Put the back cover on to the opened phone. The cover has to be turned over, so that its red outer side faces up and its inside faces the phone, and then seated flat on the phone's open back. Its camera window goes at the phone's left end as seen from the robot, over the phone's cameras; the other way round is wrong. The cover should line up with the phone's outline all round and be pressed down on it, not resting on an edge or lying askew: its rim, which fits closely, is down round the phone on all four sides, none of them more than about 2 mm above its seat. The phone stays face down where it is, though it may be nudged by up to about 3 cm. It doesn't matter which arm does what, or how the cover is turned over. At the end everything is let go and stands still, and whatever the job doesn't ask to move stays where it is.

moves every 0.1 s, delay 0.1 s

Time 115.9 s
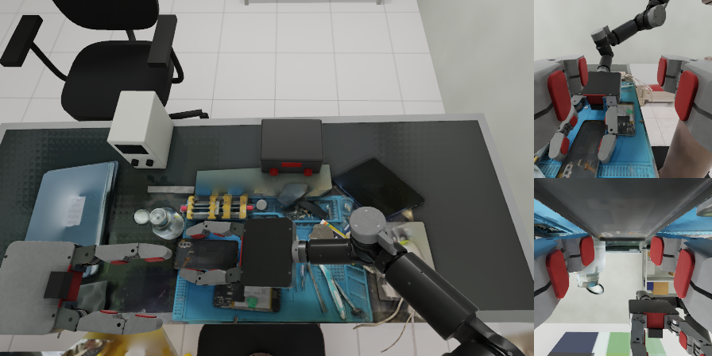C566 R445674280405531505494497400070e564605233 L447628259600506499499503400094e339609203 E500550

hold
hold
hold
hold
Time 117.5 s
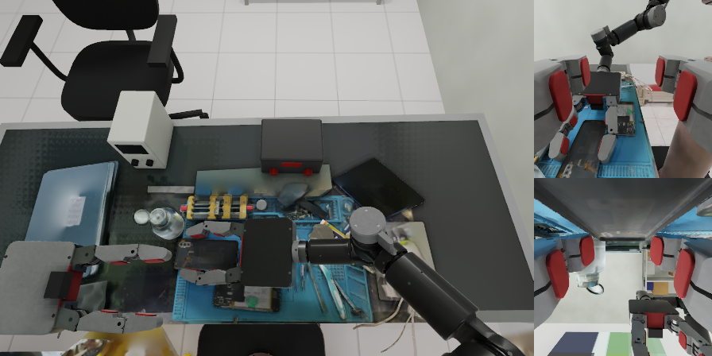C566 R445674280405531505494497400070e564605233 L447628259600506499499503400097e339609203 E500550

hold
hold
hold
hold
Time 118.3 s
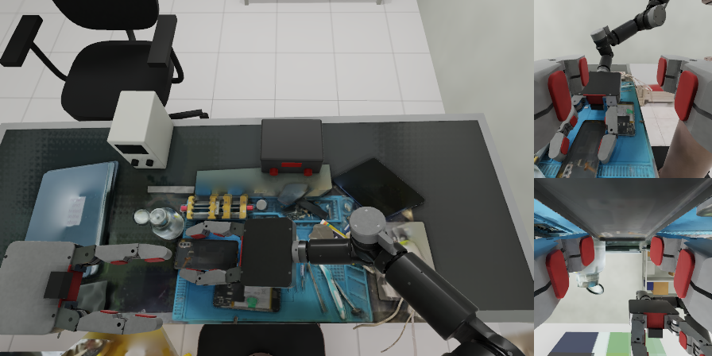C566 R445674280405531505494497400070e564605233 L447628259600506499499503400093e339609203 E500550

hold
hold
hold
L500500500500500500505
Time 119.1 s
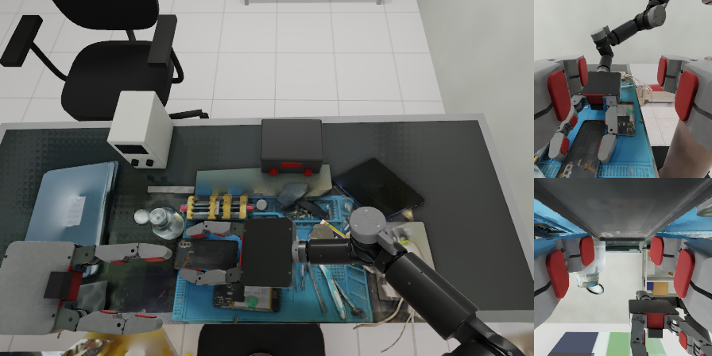C566 R445674280405531505494497400070e564605233 L447628259600506499499503400097e339609203 E500550

hold
L500500500500500500506
hold
hold
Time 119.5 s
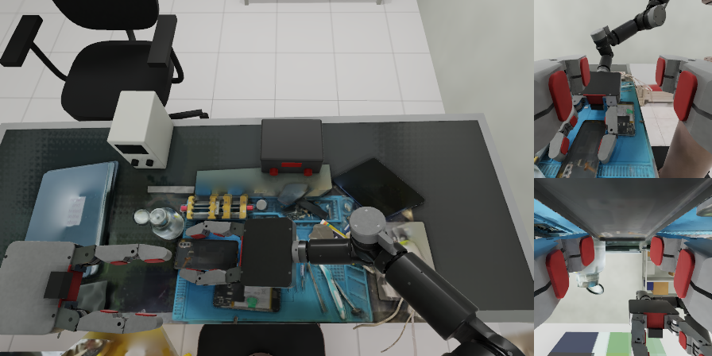C566 R445674280405531505494497400070e564605233 L447628259600506499499503400095e339609203 E500550

L500500500500500500505
hold
hold
hold
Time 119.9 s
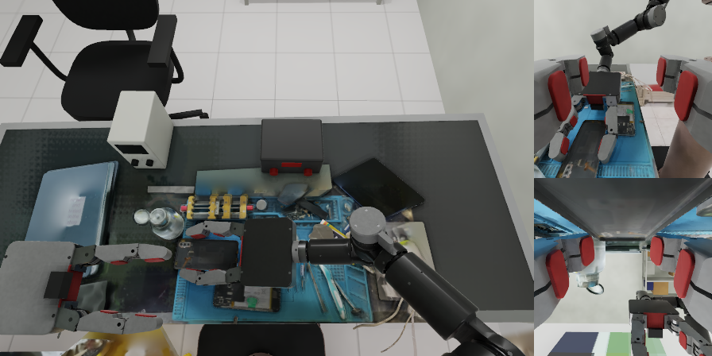C566 R445674280405531505494497400070e564605233 L447628259600506499499503400097e339609203 E500550

hold
hold
hold
hold
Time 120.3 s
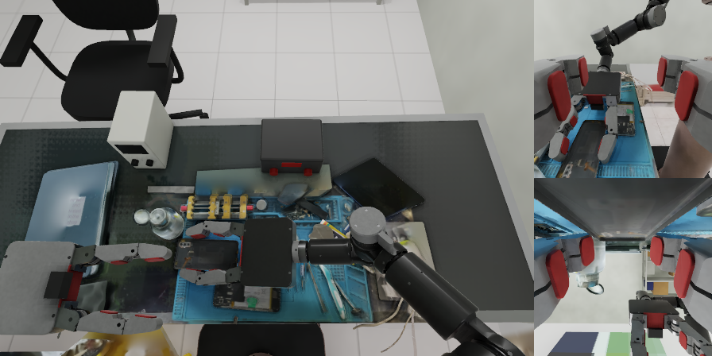C566 R445674280405531505494497400070e564605233 L447628259600506499499503400093e339609203 E500550

hold
hold
hold
R500502500
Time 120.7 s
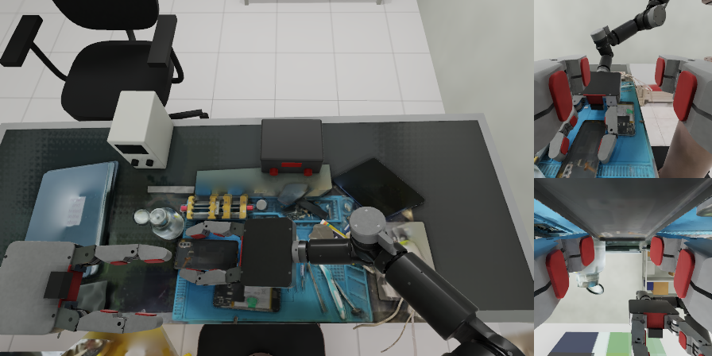C566 R445674280405531505494497400070e564605233 L447628259600506499499503400098e339609203 E500550

hold
hold
R500502500
R500502500
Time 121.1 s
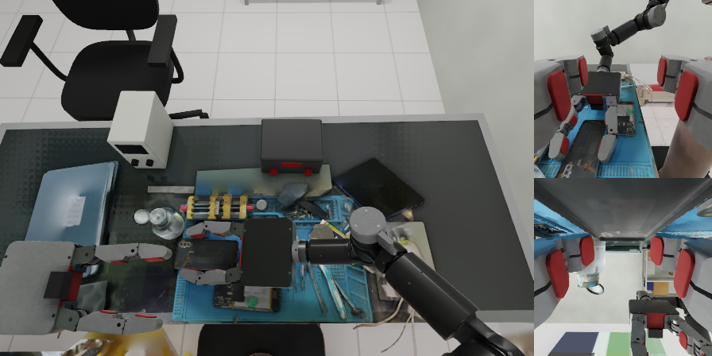C566 R445674280405531505494497400070e564605233 L447628259600506499499503400097e339609203 E500550

hold
hold
hold
hold
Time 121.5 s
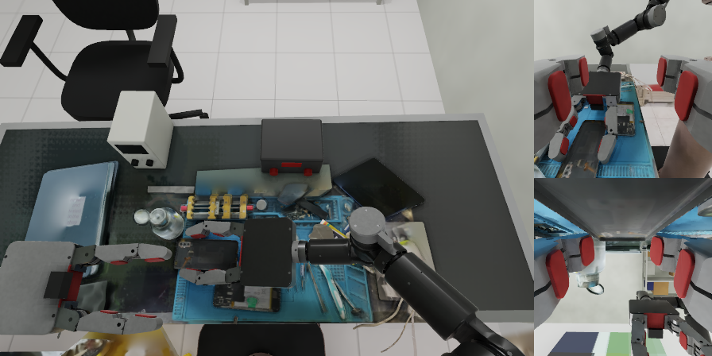C566 R445674280405531505494497400070e564605233 L447628259600506499499503400093e339609203 E500550

hold
hold
hold
L500501500500500500505
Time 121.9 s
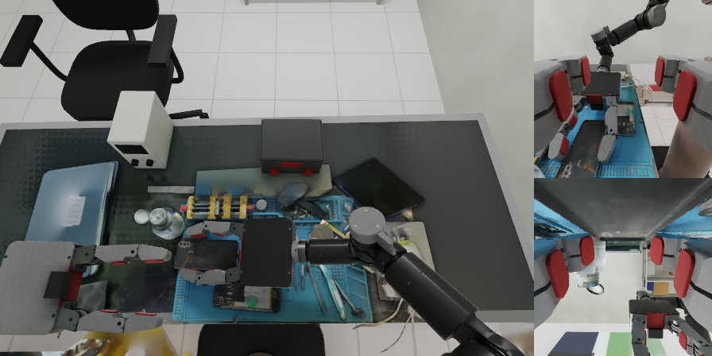C566 R445674280405531505494497400070e564605233 L447628259600506499499503400099e339609203 E500550

hold
hold
L500500500500500500506
hold
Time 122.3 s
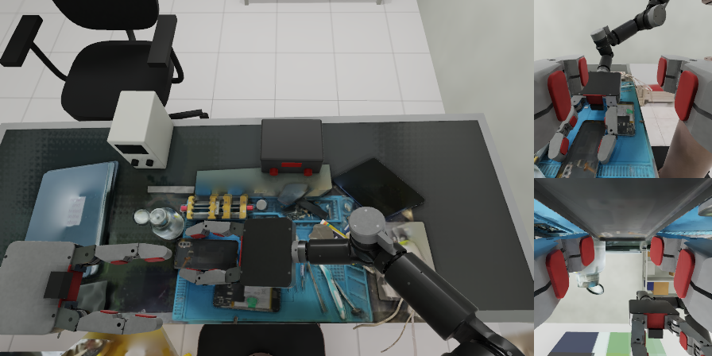C566 R444674280405531505494497400070e564605233 L447628259600506499499503400095e339609203 E500550

hold
L500501500500500500506
hold
hold
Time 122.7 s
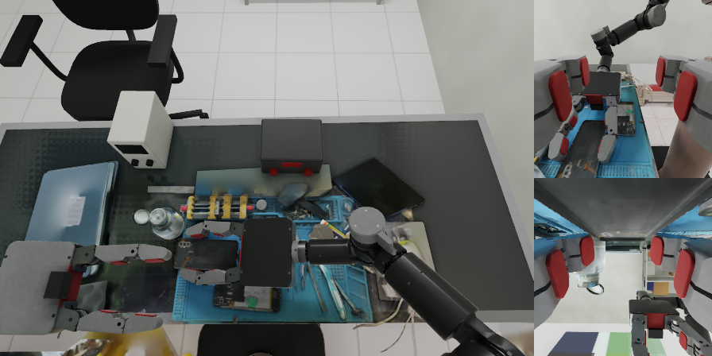C566 R444674280405531505494497400070e564605233 L447628259600506499499503400093e339609203 E500550

L500500500500500500505
hold
hold
L500501500500500500506
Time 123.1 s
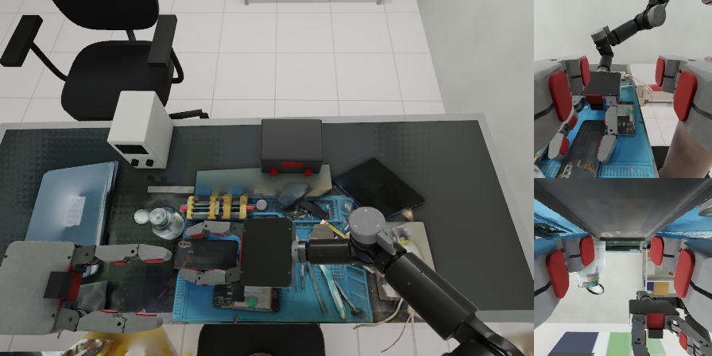C566 R444674280405531505494497400070e564605233 L447628259600506499499503400098e339609203 E500550

hold
hold
hold
hold
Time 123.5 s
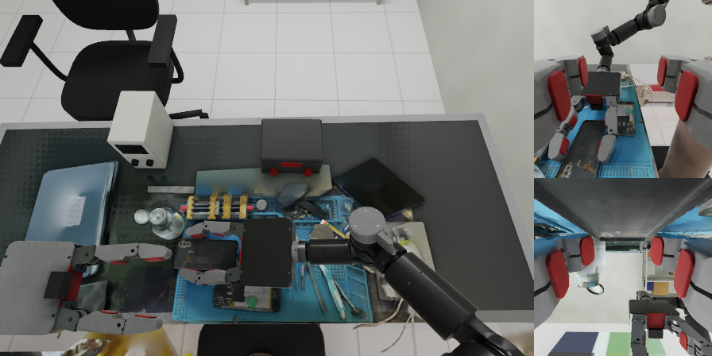C566 R444674280405531505494497400070e564605233 L447628259600506499499503400097e339609203 E500550

hold
hold
hold
hold
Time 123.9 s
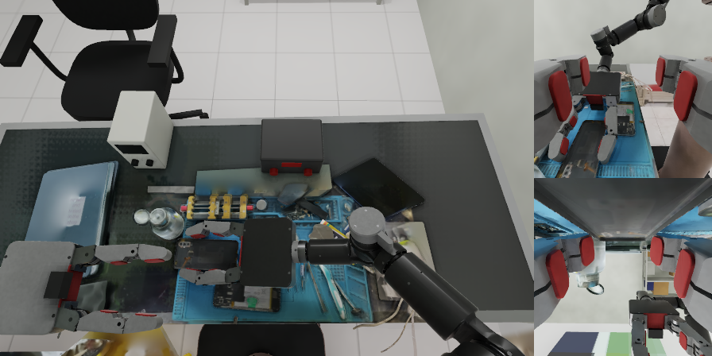C566 R444674280405531505494497400070e564605233 L447628259600506499499503400095e339609203 E500550

hold
hold
hold
hold
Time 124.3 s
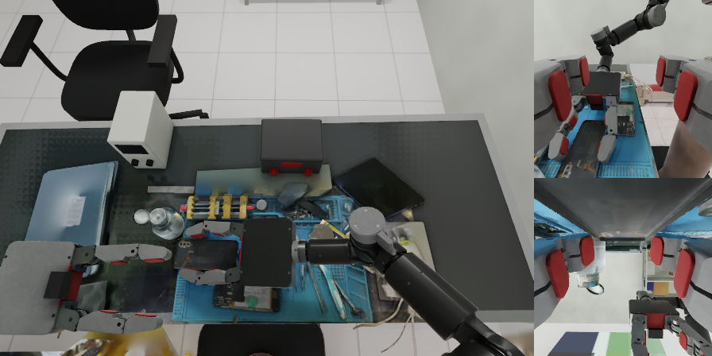C566 R444674280405531505494497400070e564605233 L447628259600506499499503400099e339609203 E500550

hold
hold
hold
hold
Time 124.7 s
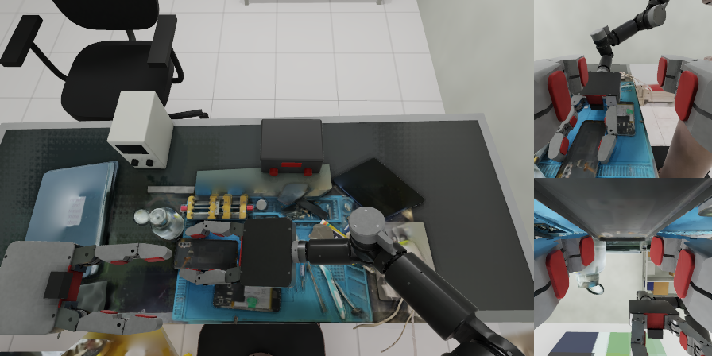C566 R444674280405531505494497400070e564605233 L447628259600506499499503400094e339609203 E500550

hold
hold
hold
hold
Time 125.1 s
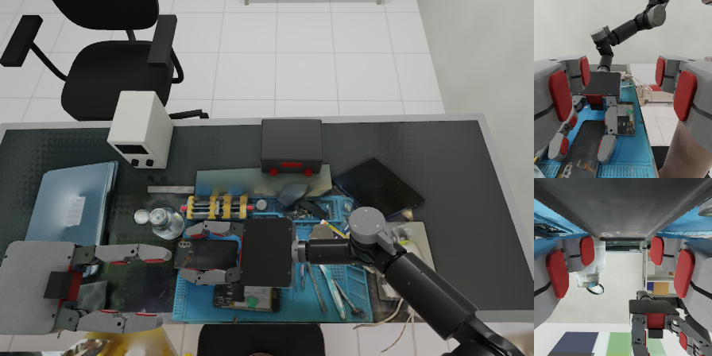C566 R444674280405531505494497400070e564605233 L447628259600506499499503400097e339609203 E500550

hold
hold
hold
hold
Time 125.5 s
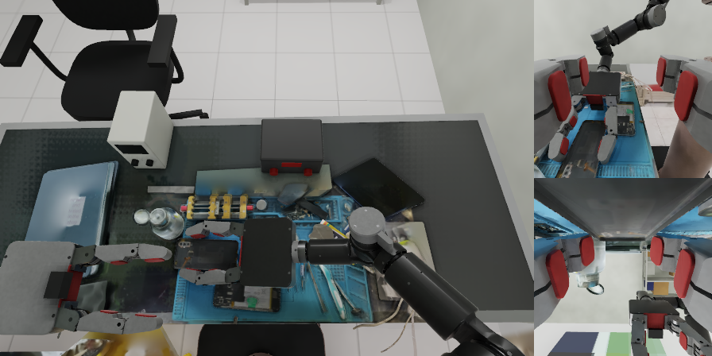C566 R444674280405531505494497400070e564605233 L447628259600506499499503400098e339609203 E500550

hold
hold
hold
hold
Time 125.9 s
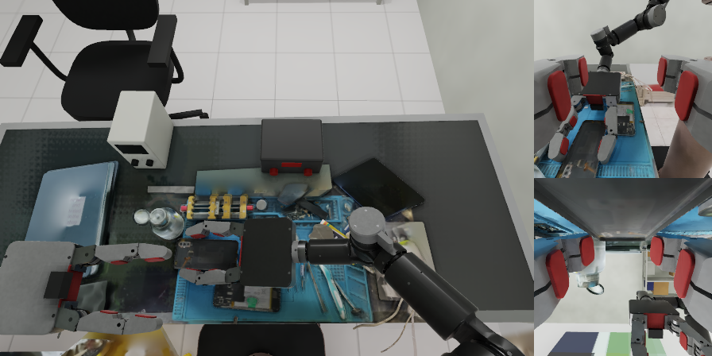C566 R444674280405531505494497400070e564605233 L447628259600506499499503400094e339609203 E500550

hold
hold
hold
hold
